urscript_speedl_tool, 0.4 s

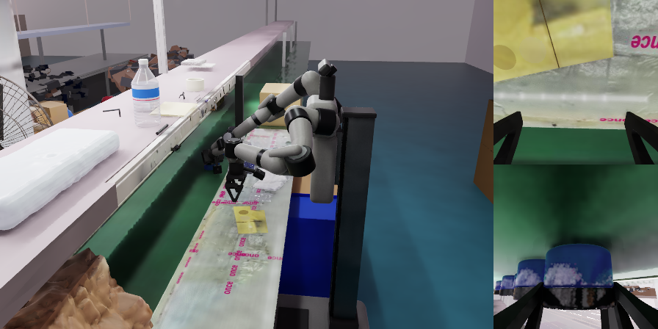R -196 796 2212, -27 71 65, -92 0 -38, 57. L -41 696 1569, -2 100 0, -12 0 -99, 89. Camera 834, 0 34 94, 100 0 0

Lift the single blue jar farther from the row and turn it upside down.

speedl(in_tool([-0.017, 0.055, -0.166, 0.00, 0.25, 0.02]), a=5) # right
rq_move(128) # right
speedl(in_tool([-0.078, -0.072, -0.028, 0.26, -0.39, -0.52]), a=5) # left
rq_move(2) # left
